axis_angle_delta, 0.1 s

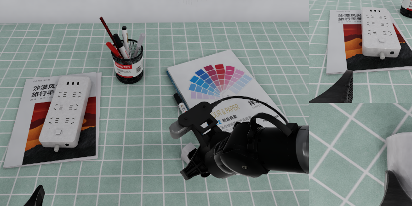R 258 -71 39, 26 18 -95, 57 -82 0, 27. L 168 276 121, 92 -8 -38, -6 -100 6, 100. Camera 11 33 553, 62 -2 -78, -3 -100 0

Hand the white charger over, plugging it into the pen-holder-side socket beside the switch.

right position: 0.2 0.1 1.2; rotation: 0.52 -0.50 0.69 1.2; gripper: 0.0
left position: 0.2 -0.3 0.3; rotation: -0.62 0.77 -0.16 2.3; gripper: 6.0
